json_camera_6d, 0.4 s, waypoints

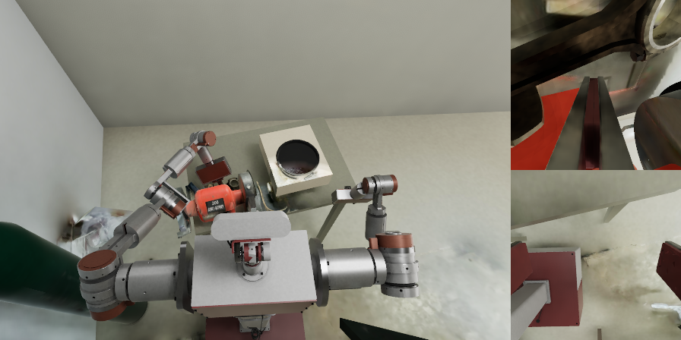R 407 146 1353, -1 30 95, 100 -2 1, 84. L -159 93 1472, 36 78 51, 93 -35 -11, 0. Camera 1359, 0 -52 -86
{"right": {"position": [0.407, 0.146, 1.353], "rotation": [-0.024, -0.954, 0.300, 1.000, -0.021, 0.014], "gripper": 0.084}, "left": {"position": [-0.159, 0.093, 1.472], "rotation": [-0.096, -0.517, 0.851, 0.930, -0.352, -0.109], "gripper": 0.000}}

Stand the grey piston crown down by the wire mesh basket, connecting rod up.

{"right": {"position": [0.407, 0.146, 1.353], "rotation": [-0.025, -0.954, 0.298, 1.000, -0.022, 0.014], "gripper": 0.084}, "left": {"position": [-0.157, 0.096, 1.474], "rotation": [-0.093, -0.525, 0.846, 0.938, -0.331, -0.102], "gripper": 0.000}}
